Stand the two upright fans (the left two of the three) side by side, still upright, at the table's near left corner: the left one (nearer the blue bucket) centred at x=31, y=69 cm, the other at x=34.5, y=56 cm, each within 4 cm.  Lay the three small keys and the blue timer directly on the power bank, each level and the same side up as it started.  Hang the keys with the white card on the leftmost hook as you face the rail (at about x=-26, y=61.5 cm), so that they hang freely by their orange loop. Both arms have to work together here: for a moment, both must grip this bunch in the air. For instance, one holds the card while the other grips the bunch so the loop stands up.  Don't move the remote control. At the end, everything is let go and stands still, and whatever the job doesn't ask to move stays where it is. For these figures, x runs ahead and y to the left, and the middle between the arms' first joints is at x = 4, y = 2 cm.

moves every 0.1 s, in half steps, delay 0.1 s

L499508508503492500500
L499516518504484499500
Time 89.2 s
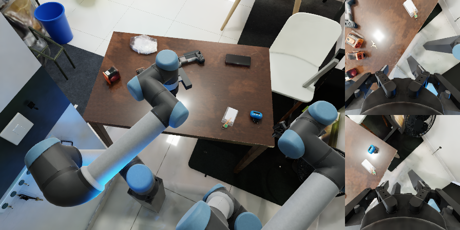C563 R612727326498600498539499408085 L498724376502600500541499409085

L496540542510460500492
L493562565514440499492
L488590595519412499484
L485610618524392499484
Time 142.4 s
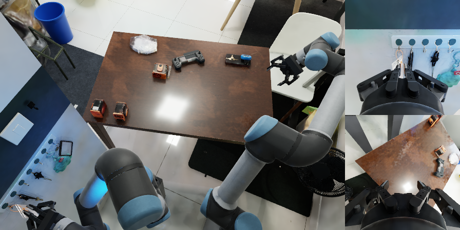C563 R628740422455589502443469576085 L361736270410518540541501591011

hold
hold
hold
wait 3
L500500500500500500534
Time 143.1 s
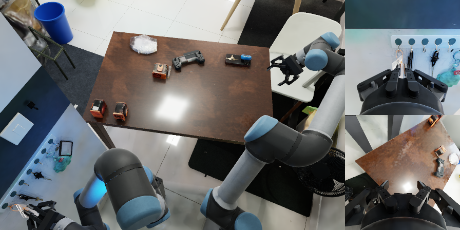C563 R628740422455589502443469576085 L361736270410518541541501591011

L499502498500500500534
L499502498500500500534
L499502498500500500534
L494502502500500500527
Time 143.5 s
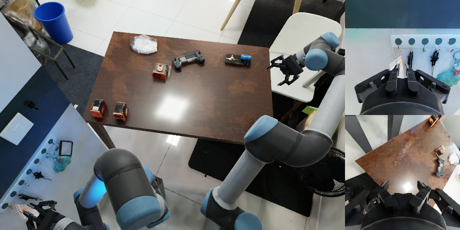C563 R628740422455589502443469576085 L361736270410518541541500591026

L488500504501500502512
L478500507
L468500511
L468498511
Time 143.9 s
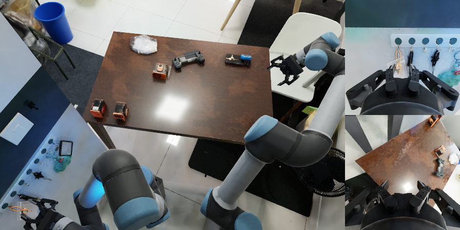C563 R628740422455589502443469576085 L360737270410518541542500591045

L470498510
L478498507
L485498503
L491498502
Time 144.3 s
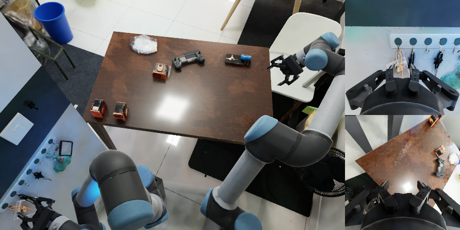C563 R628740422455589502443469576085 L357737272410517541542500591045

L496498501
hold
hold
hold
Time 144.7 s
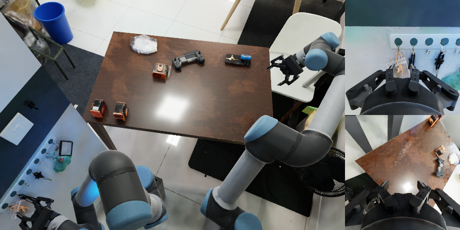C563 R628740422455589502443469576085 L356737272410517541541500591045

hold
hold
hold
hold
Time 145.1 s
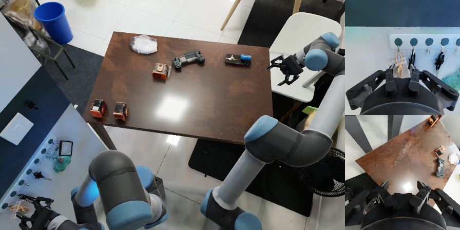C563 R628740422455589502443469576085 L356737272410517541541500591045

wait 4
L509500496
L517500493
L540500480
L559500472
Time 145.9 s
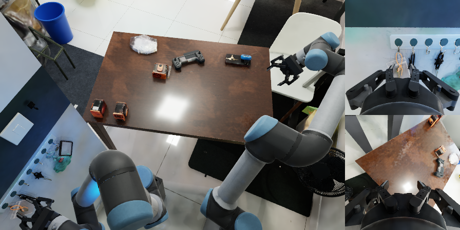C563 R628740422455589502443469576085 L356736271410517541541500591045

L579500462499500498517
L591500458499500498517
L591500458499500498534
L586500462502500499534
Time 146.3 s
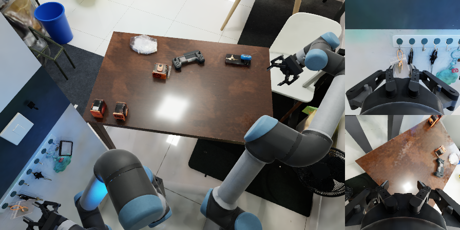C563 R628740422455589502443469576085 L365736267410517541541501591050

L569500469502500499529
L552502477502500499523
L534502485500500500512
L521502492500500500506
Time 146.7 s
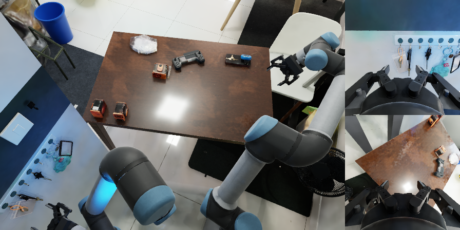C563 R628740422455589502443469576085 L374736263410517541541500591081

L510502497
L506502498
hold
hold
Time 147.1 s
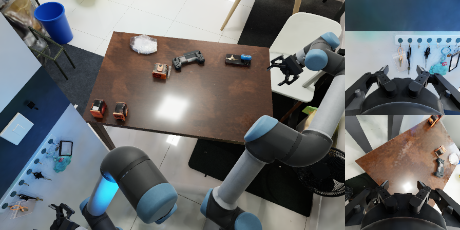C563 R628740422455589502443469576085 L375736262410517541541500591085

hold
hold
hold
hold
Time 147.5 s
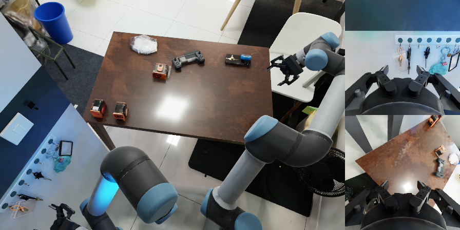C563 R628740422455589502443469576085 L376736262410517541541500591085

hold
hold
hold
hold
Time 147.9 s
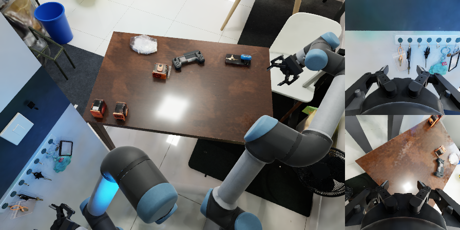C563 R628740422455589502443469576085 L376736262410517541541500591085

hold
hold
hold
hold
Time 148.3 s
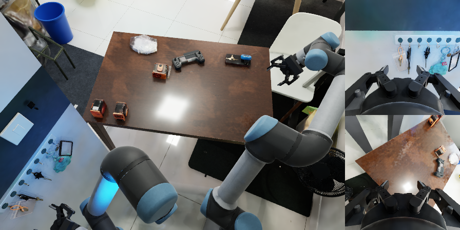C563 R628740422455589502443469576085 L376736262410517541541500591085

done
